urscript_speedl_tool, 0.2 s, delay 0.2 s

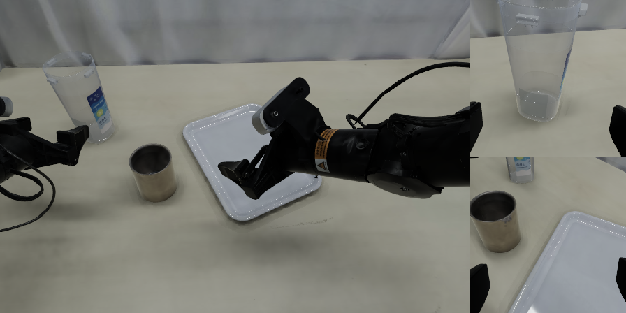R 25 352 324, -66 52 54, 60 -7 80, 100. L -295 374 376, 17 38 91, 98 -1 -18, 100. Camera 488, 1 76 65, 100 -1 0

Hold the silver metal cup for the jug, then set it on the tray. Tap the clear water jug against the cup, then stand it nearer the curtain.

speedl(in_tool([-0.004, -0.053, 0.090, 0.25, 0.02, -0.07]), a=5) # right
rq_move(0) # right
speedl(in_tool([0.000, 0.000, 0.000, 0.00, 0.00, 0.00]), a=5) # left
rq_move(0) # left
